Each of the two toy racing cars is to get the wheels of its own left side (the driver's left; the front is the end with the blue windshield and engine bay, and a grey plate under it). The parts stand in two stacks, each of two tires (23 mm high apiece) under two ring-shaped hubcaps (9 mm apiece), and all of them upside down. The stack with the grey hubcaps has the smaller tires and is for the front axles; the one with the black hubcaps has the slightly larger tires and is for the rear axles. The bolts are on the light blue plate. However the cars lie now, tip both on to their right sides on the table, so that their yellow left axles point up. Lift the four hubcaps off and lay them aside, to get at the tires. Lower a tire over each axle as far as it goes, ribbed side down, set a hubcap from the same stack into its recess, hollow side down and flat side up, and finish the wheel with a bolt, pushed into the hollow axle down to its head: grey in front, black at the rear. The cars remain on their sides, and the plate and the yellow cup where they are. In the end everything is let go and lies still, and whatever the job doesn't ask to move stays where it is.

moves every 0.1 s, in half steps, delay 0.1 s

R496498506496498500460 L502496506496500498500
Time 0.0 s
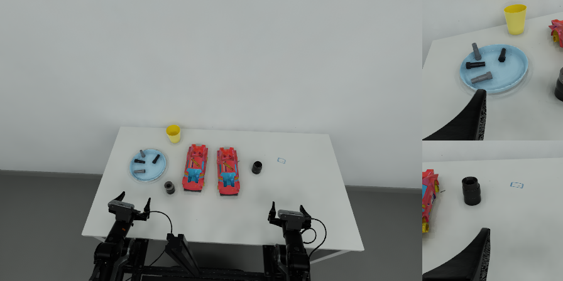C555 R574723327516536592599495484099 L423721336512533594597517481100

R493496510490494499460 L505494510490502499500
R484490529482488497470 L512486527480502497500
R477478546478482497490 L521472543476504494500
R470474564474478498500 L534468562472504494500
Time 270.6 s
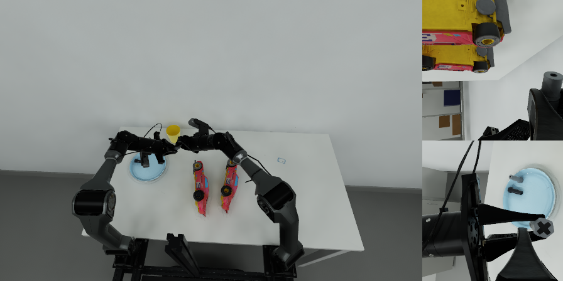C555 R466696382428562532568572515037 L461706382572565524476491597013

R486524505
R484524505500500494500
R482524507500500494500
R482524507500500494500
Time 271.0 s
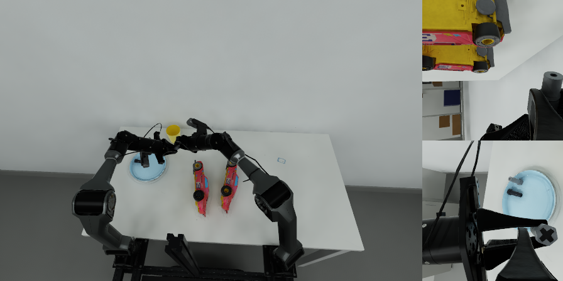C555 R465698383429562532569571515037 L461706382572565524476491597013

R488522505
R492518502
R494516500
R496514500
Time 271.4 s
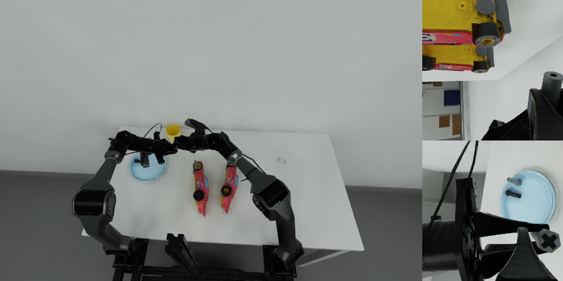C555 R463699384429563532570570515037 L461706382572565524476491597013

R496514500
R496514500
R496512500
R498506500500500498471
R500502500500500498471
R500498500500500500484
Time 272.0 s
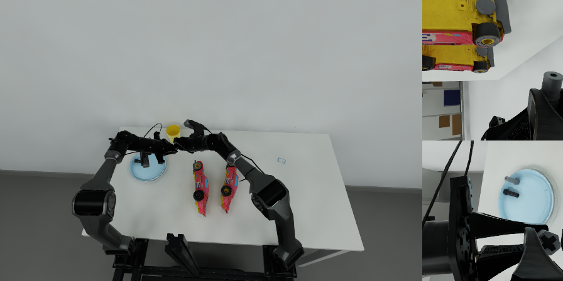C555 R463701384430564532571569515022 L461706382572565524476491597013

R500500500500500500491
R500500500500500500491
R500500500500500500491
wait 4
L498500500500500500519
L498500500500500500519
L498500500500500500514
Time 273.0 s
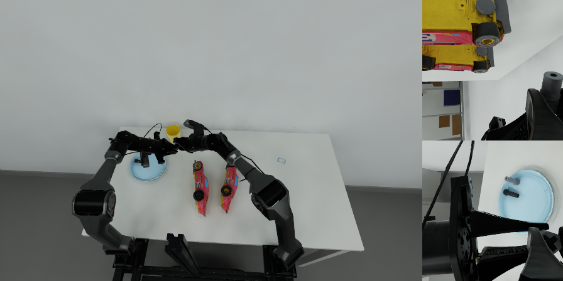C555 R463701384430564532571569515018 L462706382572565524476491597017

hold
hold
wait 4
R510494497500500498490 L490494497
R520490493500500496490 L480486495500500502500
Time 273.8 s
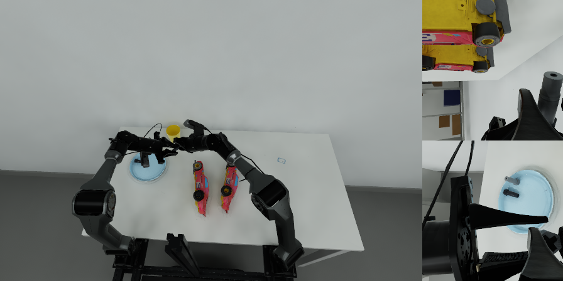C555 R463701384430564532571569515018 L461706382572565524476491597031

R531494482503498484490 L464494496501504512505
R544500473504498474490 L454506497499508520505
R550512467506496462490 L446532505498514532500
R550524465505496456490 L445556515498516540500
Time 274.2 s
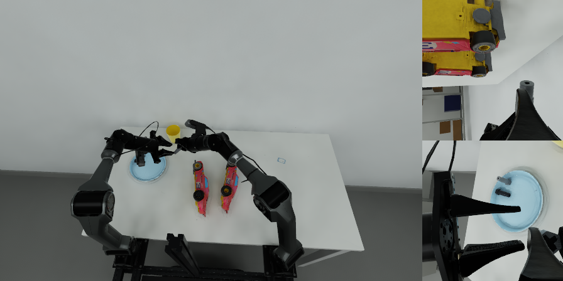C555 R467700382436569534576563517018 L456705382568569525477488597035

R534522470504498466490 L461552512496512530500
R534522470504498466490 L457560517496514532500
R538524470506498462490 L451562521496516538500
R533518476504498470490 L461548518498514530500
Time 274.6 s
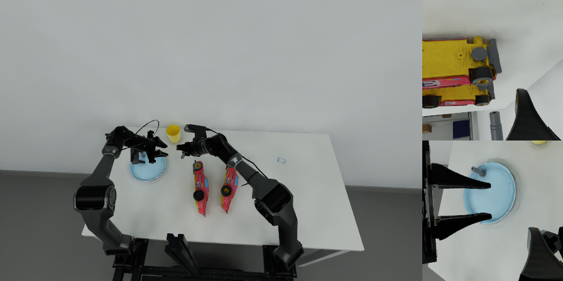C555 R472704378450579536587546521018 L449713384557580520485486598035

R536520474504500466490 L457552519498516534500
R540522469506500462490 L451558521498518538500
R535516476504502470490 L463546516498516530500
R536518474504500466490 L455548521498516532500
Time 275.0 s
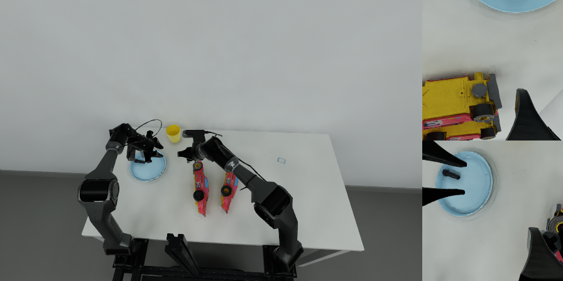C555 R476706375463585538592530523018 L443719387545588517494485599035

R540520471506500462490 L447550525498518538500
R541526479506502462490 L436554532499522544500
R535528490506502466490 L430558534499524548500
R524524503503502478490 L426554537499524548500
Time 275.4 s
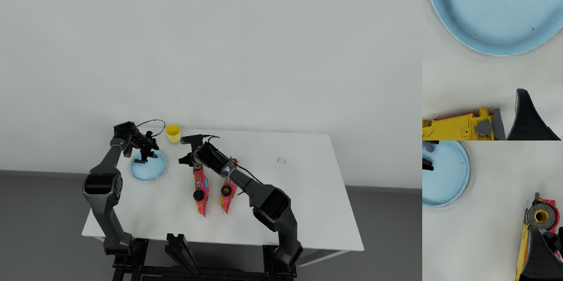C555 R481710372480589542596510525018 L434728391526596512507486599035

R517526511499502486490 L426548539499524548500
R512522507498502492490 L429542543499524548500
R510512505498502494490 L434536542501522544500
R510504503 L450526533500518534500
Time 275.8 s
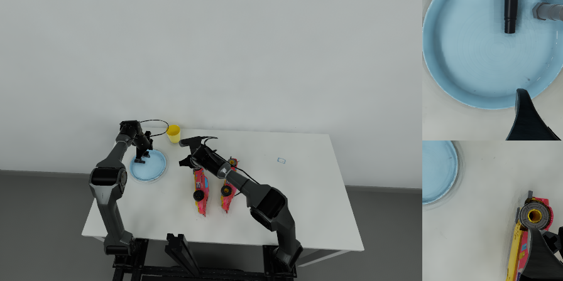C555 R482713372486589543597503526018 L423736396504599509521490597035

R510502503 L458520529500516530500
R512504501 L464516526502514526500
R512504501 L468514526501514524500
R510504501 L471512524501512520500
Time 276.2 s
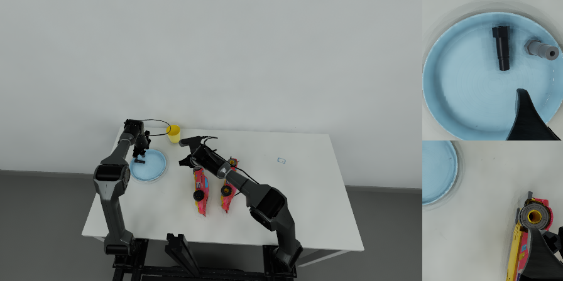C555 R482713372486589543597503526018 L416739400490599509530494595035

R508504501 L477510521501510518500
R506502502 L483508517501508514500
L485508517501508512500
L485508517501508512500
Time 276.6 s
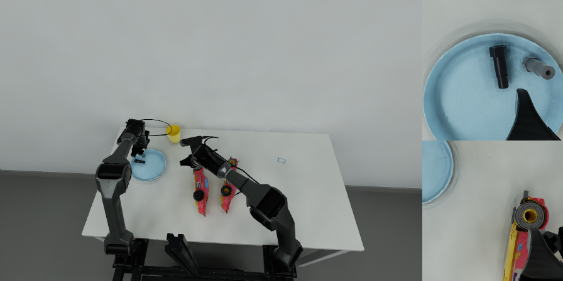C555 R483713372488590542597502525018 L413740402484598509534497594035

L483506519501508514500
L485506519501508514500
L489504515501506510500
L493504510500506508500
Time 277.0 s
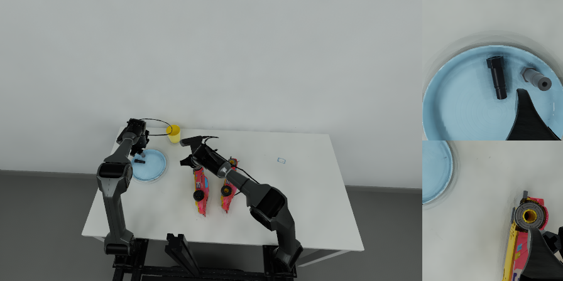C555 R483713373488590542597502525018 L411741403479597510536498593035

L497504508500504506500
L496504506500504506500
L496504506
L496504506
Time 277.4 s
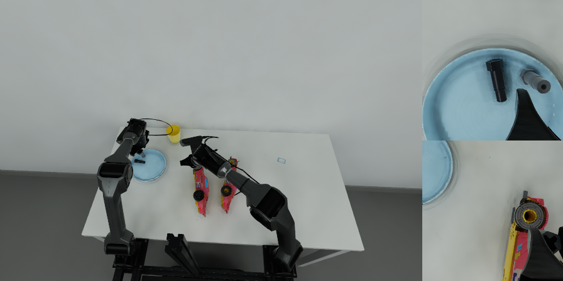C555 R483713373488590542597502525018 L411741404478597510537498593035

L498504506
L500502506
L500500504
hold
